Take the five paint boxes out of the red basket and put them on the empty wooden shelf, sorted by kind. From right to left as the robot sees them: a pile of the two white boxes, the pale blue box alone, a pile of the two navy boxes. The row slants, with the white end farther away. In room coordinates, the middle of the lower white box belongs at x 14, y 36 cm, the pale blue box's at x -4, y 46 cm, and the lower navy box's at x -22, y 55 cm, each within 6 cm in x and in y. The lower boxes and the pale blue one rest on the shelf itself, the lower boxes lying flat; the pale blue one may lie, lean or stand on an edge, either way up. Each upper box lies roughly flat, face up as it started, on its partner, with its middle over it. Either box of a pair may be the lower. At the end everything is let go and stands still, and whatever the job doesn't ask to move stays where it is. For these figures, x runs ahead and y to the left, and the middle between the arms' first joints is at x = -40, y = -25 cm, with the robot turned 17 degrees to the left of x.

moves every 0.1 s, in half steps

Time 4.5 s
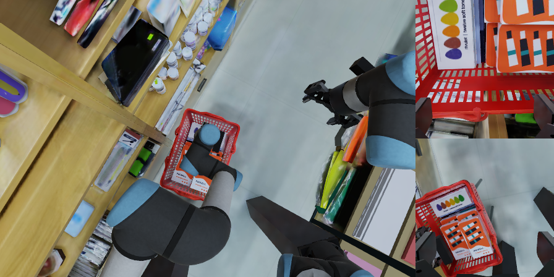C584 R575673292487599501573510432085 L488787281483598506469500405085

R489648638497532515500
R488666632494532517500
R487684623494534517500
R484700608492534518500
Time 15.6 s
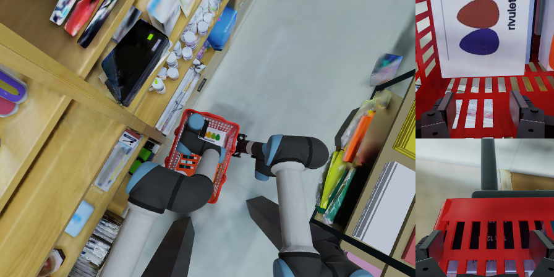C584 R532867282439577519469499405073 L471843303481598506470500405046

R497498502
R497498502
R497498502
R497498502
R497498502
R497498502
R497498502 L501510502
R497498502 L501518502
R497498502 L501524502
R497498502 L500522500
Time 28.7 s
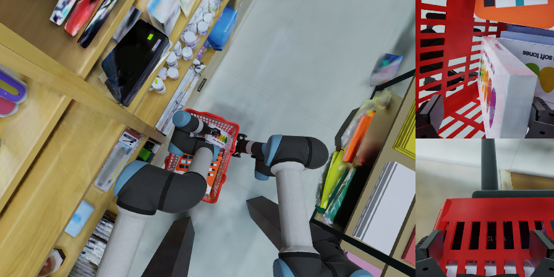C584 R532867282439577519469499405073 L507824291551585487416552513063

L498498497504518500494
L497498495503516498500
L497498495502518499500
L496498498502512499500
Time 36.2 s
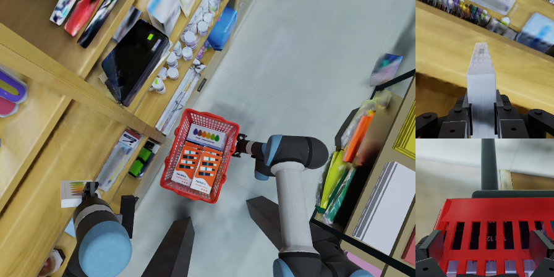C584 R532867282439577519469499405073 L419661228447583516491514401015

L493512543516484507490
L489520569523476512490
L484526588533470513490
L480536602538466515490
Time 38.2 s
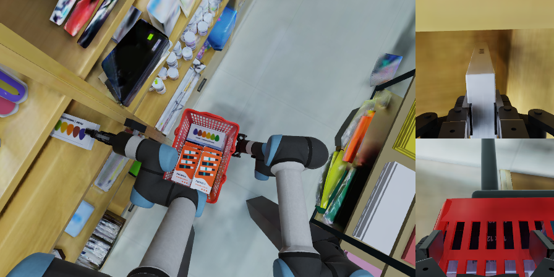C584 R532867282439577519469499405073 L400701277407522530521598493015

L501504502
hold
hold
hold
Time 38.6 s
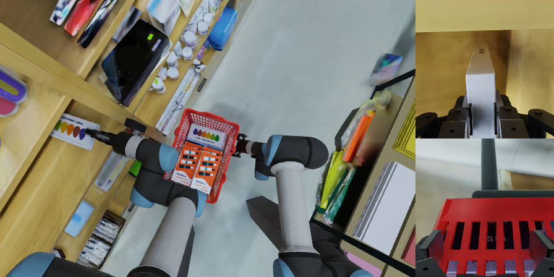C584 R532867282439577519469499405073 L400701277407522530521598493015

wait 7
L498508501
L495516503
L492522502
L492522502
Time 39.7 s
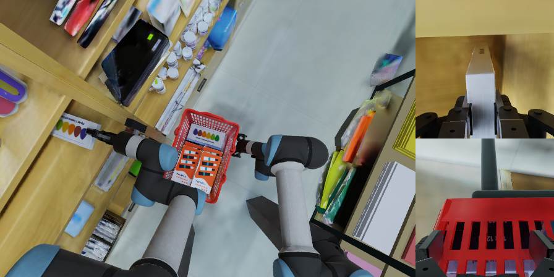C584 R532867282439577519469499405073 L399704277407522530521598493015

L492520502
L492520502
L493516500
L496512500
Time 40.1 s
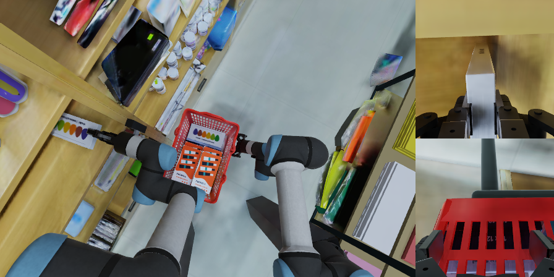C584 R532867282439577519469499405073 L398707277407522530521598493015

L497508499
L497508499
L493504500497500495520
L489500502496500489520
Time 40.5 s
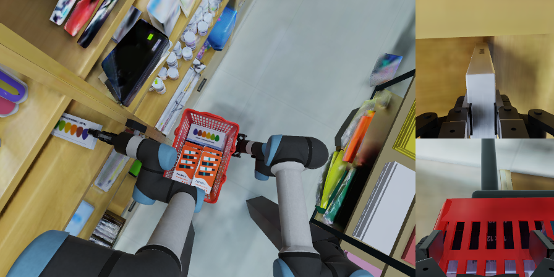C584 R532867282439577519469499405073 L398709278408524530523597492019

L488500503493500479534
L488502503493500476527
L496506500491500473520
L502508499493500472508
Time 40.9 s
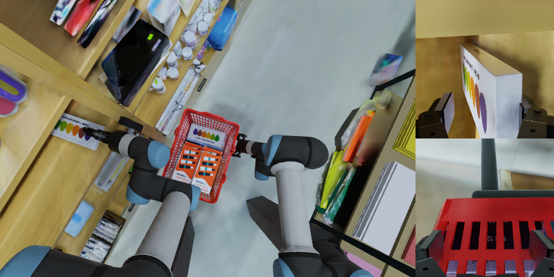C584 R532867282439577519469499405073 L397710278412539528537592487052

L511506496494498478506
L514504496497498483500
L518500494498500492500
L520496495
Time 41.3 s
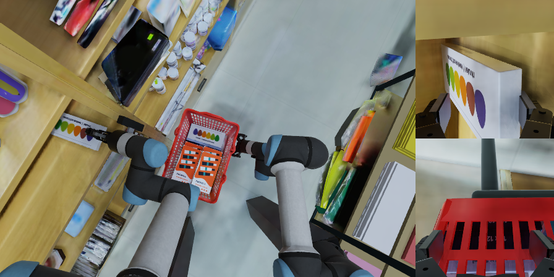C584 R532867282439577519469499405073 L399712277417548527546588484055

L519494493
L519492493
L518494492
L520492491
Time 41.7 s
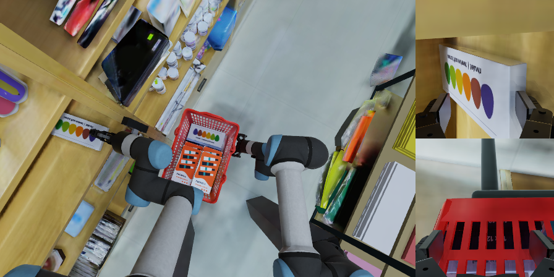C584 R532867282439577519469499405073 L403712276417548527546588484055

L522494490
L525492491
L524488489
L521482488
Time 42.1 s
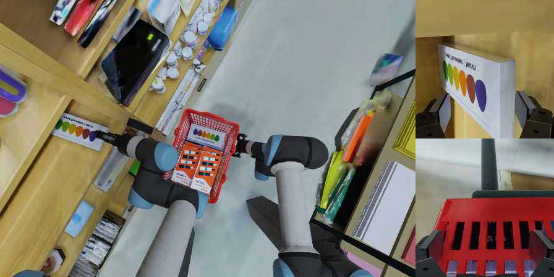C584 R532867282439577519469499405073 L407711275417548527546588484055

L520478486500500500495
L520478486500500500495
L520478486500500500493
L519480485
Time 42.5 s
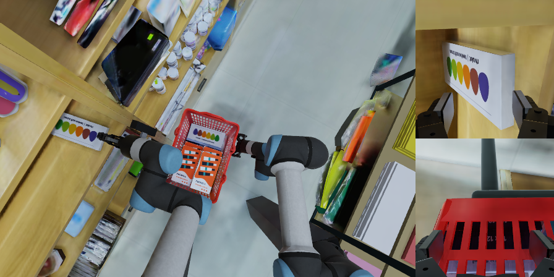C584 R532867282439577519469499405073 L411707273417548527546588484049

L519480485502500499495
L519480485
L518480487500500500495
L518480487
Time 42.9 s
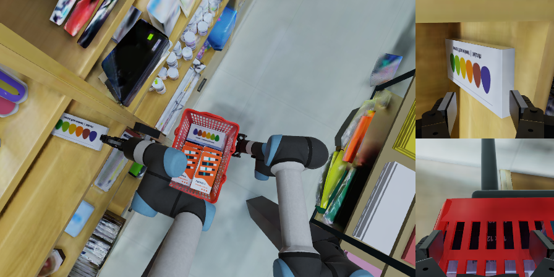C584 R532867282439577519469499405073 L415704270417548527546588484044

L513486490
L506492494
L501498497
L498498497
L498498497
L498498497
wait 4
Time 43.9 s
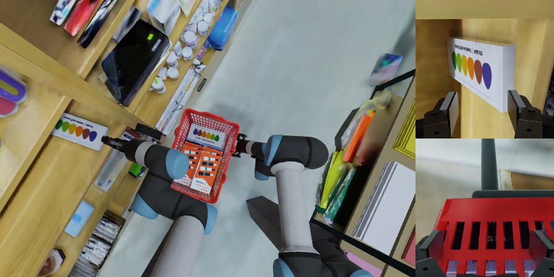C584 R532867282439577519469499405073 L416703270417548527546588484043

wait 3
L501502502
L510512506495502499500
L520528511486506496500
L535548517477512492500
L544564521471516489500
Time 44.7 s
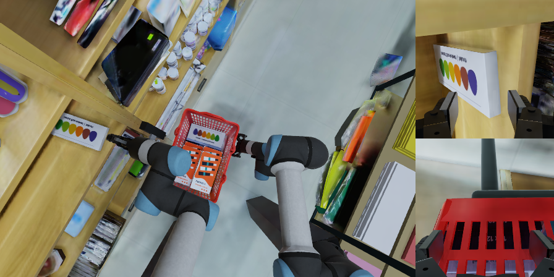C584 R532867282439577519469499405073 L419708271419553526547584474043

L558576524465522488500
L567586528461526488500
L579596529455532486500
L586606529453534483500
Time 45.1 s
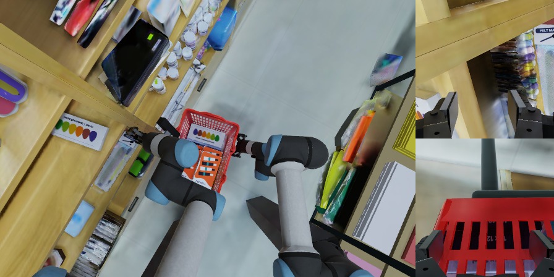C584 R532867282439577519469499405073 L431724276429566523547570447043

L593612525452538481500
L599616524454542480500
L604618521454548480500
L608620519456550479500
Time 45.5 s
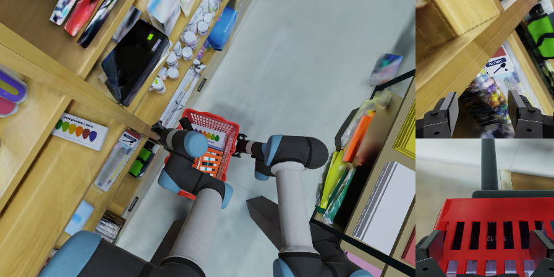C584 R532867282439577519469499405073 L449744280444581519536545418043

L609618513458552478500
L609614509459552477500
L607608505464554477500
L602604501466552478500
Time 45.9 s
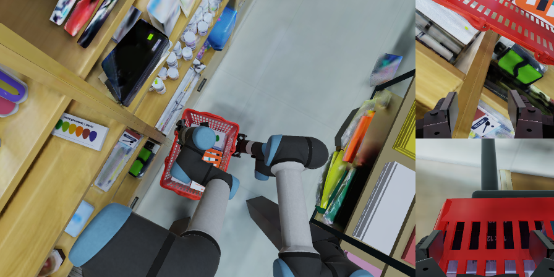C584 R532867282439577519469499405073 L468764281462592513511519402043

L596596498472550479500
L589588495475546480500
L579576494480542481500
L568566491484536484500
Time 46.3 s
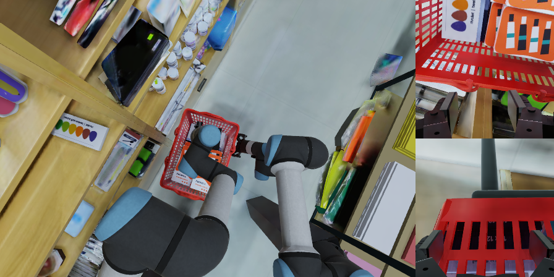C584 R532867282439577519469499405073 L484778281477597508484504401043

L555554491488530486500
L542540492491522489500
L526526497494514494500
L512514497496506498500
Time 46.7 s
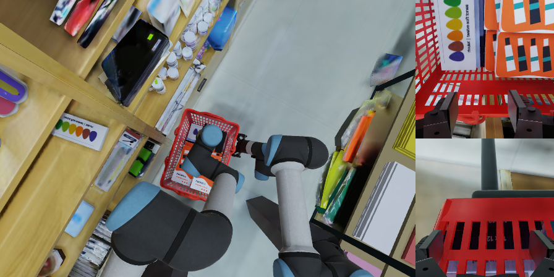C584 R532867282439577519469499405073 L490784280484599505472501404043

L504508500
L502508499
L502506499
L502506499
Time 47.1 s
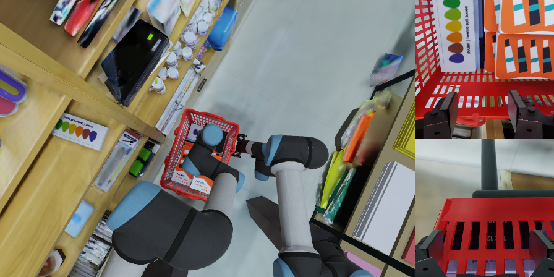C584 R532867282439577519469499405073 L491784280484599505471500404043

hold
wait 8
L499510505
L495536524
L488572548501500502500
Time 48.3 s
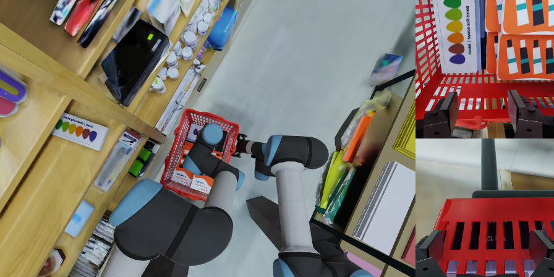C584 R532867282439577519469499405073 L491789282484599505471500404043

L479608568
L468638576502500503500
L457662573
L445674564
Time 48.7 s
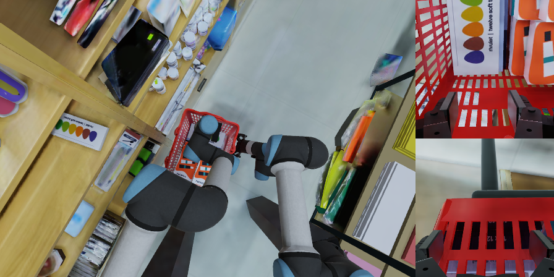C584 R532867282439577519469499405073 L485814295483598506471500404043

L438672552501500502500
L433662536
L439640522500500504500
L447610508
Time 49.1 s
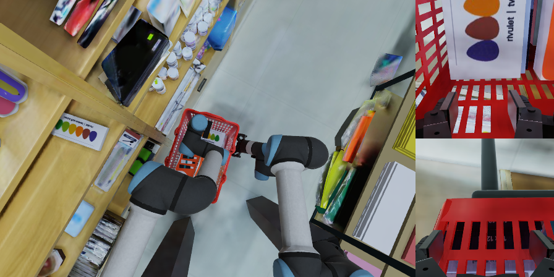C584 R532867282439577519469499405073 L474842301481598506471500404043

L465570504
L482532501
L493508500
L496500500
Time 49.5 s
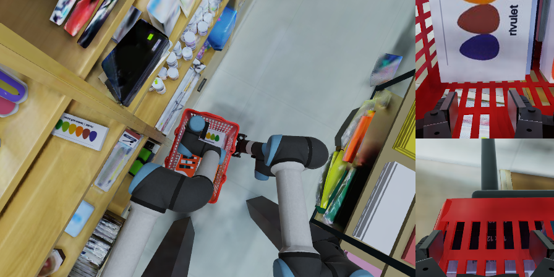C584 R532867282439577519469499405073 L471848302481598506471500404043

L496498500
hold
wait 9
L501508502
L501516502
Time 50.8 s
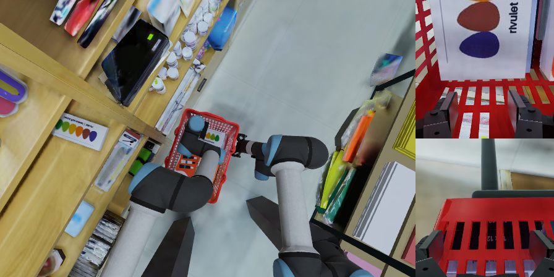C584 R532867282439577519469499405073 L471848302481598506471500404043

L499524503
L497528499
L497530499
L498530497
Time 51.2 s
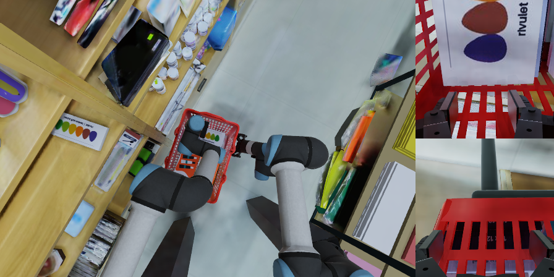C584 R532867282439577519469499405073 L471852303481598506471501404043

L499532494
L499532491
L499526491
L500518488
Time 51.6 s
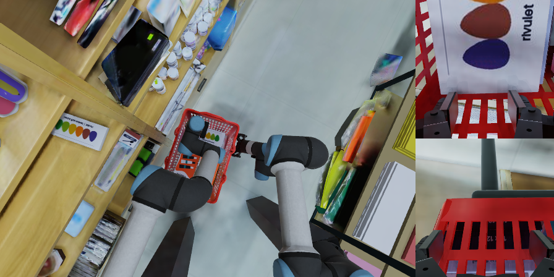C584 R532867282439577519469499405073 L471855303481598506471501404043

L500514488499500498500
L501514486
L501514486
L500514484
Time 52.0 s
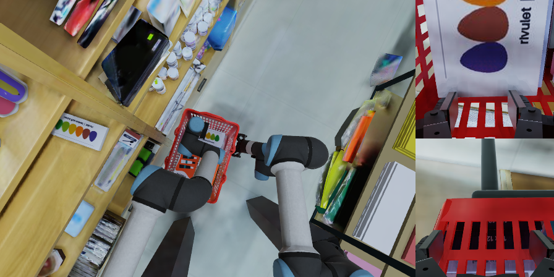C584 R532867282439577519469499405073 L472856302482598507471501404043

L501514486
L501514486
L505514485496500498500
L510512485495500496500
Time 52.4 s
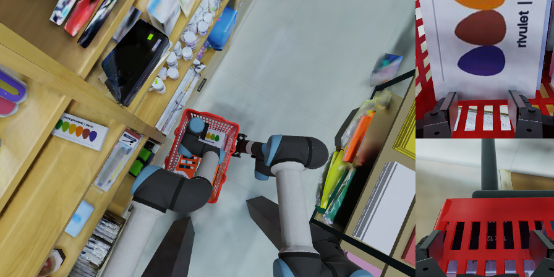C584 R532867282439577519469499405073 L472856302483598506471501404043

L513512483496500493500
L514510485497500495500
L515510487497500495500
L516508488
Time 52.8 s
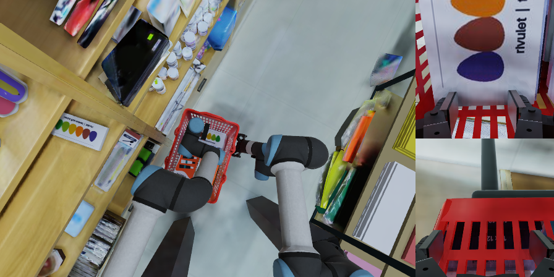C584 R532867282439577519469499405073 L475857300486599505471501404043

L518506487497500495500
L518508487497500495500
L518506487496500493500
L519506489497500495500
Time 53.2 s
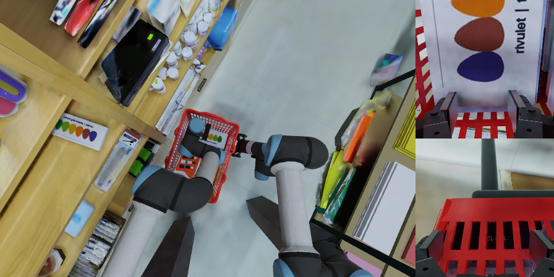C584 R532867282439577519469499405073 L477857300489599504471501404043

L518508487497500495500
L519508489497500495500
L518506487497500495500
L518508487497500495500
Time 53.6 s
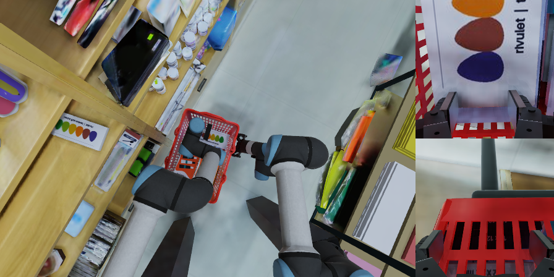C584 R532867282439577519469499405073 L480857299492600503471501404043

L518508487
L519506489
L516500495
L513492502
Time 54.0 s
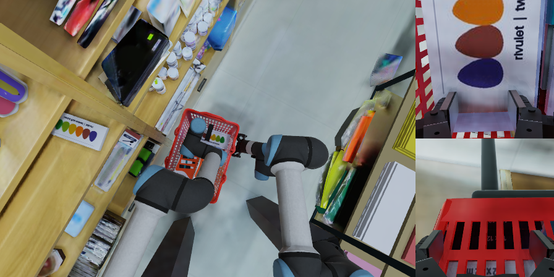C584 R532867282439577519469499405073 L482857298493600502471500404043

L500486504499502503500
L491484505501502506500
L483484503503500510500
L481484504503500510500
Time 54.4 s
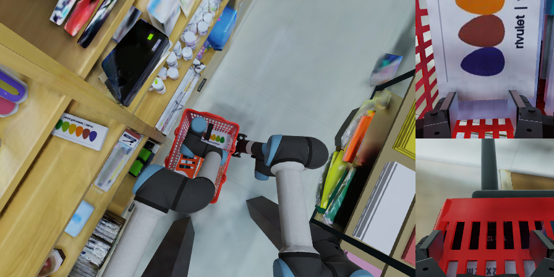C584 R532867282439577519469499405073 L480854299489599504471500404043

L481482504503500510500
L481482504503500510500
L481482504504500511500
L481482504503500512500
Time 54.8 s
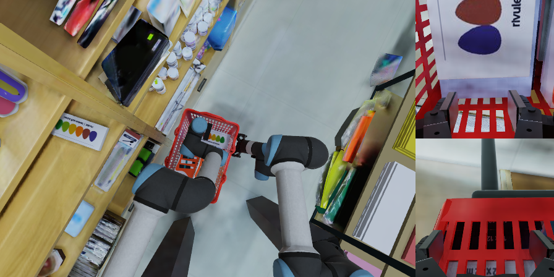C584 R532867282439577519469499405073 L476851300483598506471500404043

L490488503501500506500
L497496502
hold
hold
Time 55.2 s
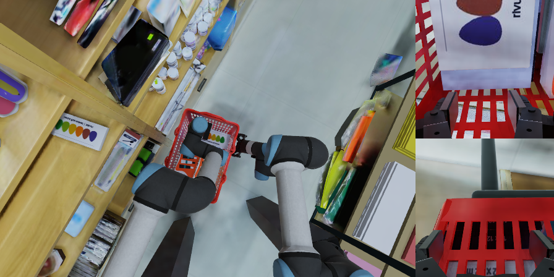C584 R532867282439577519469499405073 L475850301481598506471500404043

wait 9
L501512497
L502522496
L502530496
L501530495
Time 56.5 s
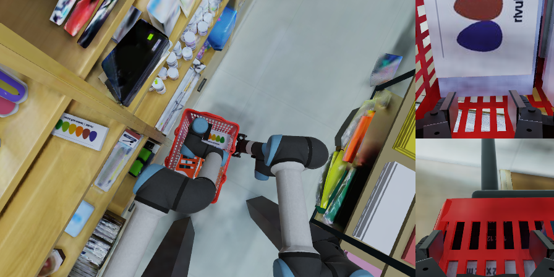C584 R532867282439577519469499405073 L476853300481598506471500404043

L501528497
L499524498
L500522500
L499522498
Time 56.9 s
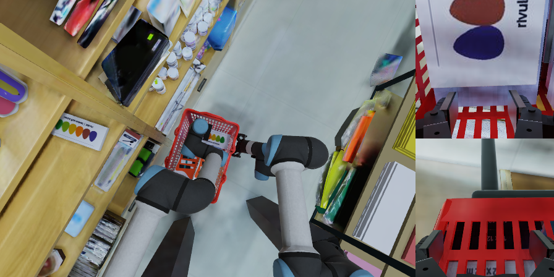C584 R532867282439577519469499405073 L476857300481598506471500404043

L499524498
L499524498
L502516499497504495500
L502508499494508490500
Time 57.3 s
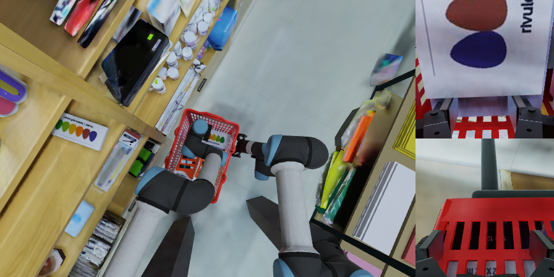C584 R532867282439577519469499405073 L476861300483598505470500405043

L503502498495508491500
hold
L503500498
L504500495
L505498497503502498500
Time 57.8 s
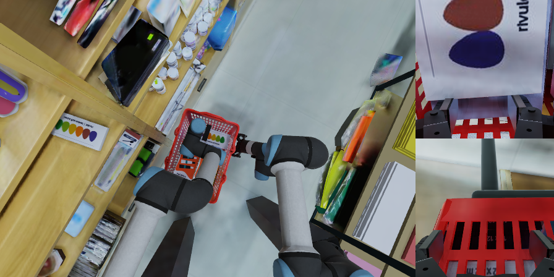C584 R532867282439577519469499405073 L476861300485599505468500405043

L505492497505502497500
L507482500517506493500
L511472503524510489500
L512466505533514486500
